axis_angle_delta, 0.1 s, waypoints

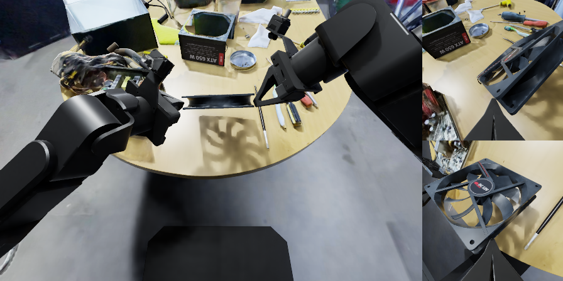R 465 -67 130, 6 56 -82, 44 -75 -49, 0. L 469 91 112, 66 -53 -54, -69 -71 -14, 0. Base. Camera 219 25 407, 50 0 -87, 0 -100 0

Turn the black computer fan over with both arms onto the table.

right position: 0.6 -0.1 0.5; rotation: 0.14 -0.22 -0.96 0.4
left position: 0.5 -0.9 1.3; rotation: -0.26 0.96 -0.05 5.1
base: -0.1 0.0 -0.1
